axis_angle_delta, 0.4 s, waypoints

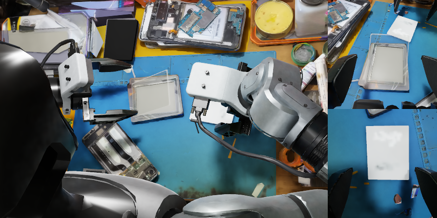R 212 -92 31, 6 48 -87, 98 -17 -3, 69. L 223 66 67, 24 -85 -47, -96 -28 1, 77. Camera 5 -201 729, 26 28 -92, 13 -96 -26

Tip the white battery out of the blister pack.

right position: 0.5 0.4 -0.7; rotation: -0.91 -0.34 0.23 1.8; gripper: 6.9
left position: -0.7 1.1 1.9; rotation: -0.71 -0.21 0.68 6.2; gripper: 7.7
